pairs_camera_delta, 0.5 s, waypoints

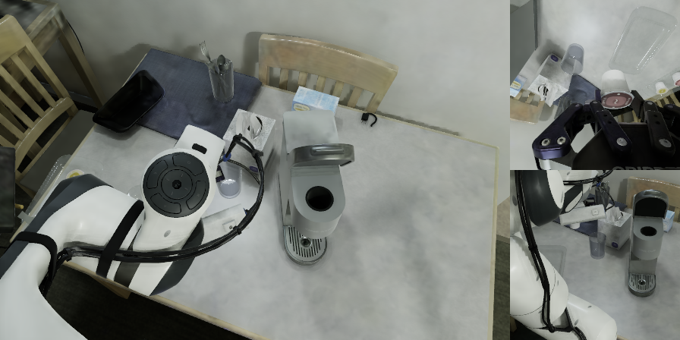R -134 33 733, -14 6 99, -93 34 -15, 46. Camera 946, 0 -51 -86

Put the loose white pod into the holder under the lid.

position x=+196 y=+22 z=-82 rotation rx=+6.0 ry=-0.3 rz=+6.8 grip=-40
